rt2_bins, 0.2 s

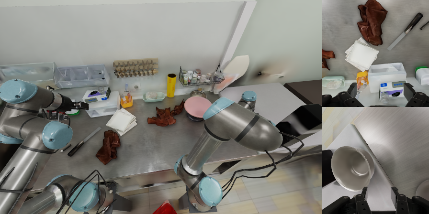R 460 -753 131, 4 -44 -90, 45 81 -38, 48. L 371 374 410, 51 0 -86, -3 100 -1, 88. Camera -84 -54 925, 66 -3 -75, -3 -100 0

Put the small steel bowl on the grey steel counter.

0 119 128 127 126 128 132 116 128 128 128 128 128 128 0
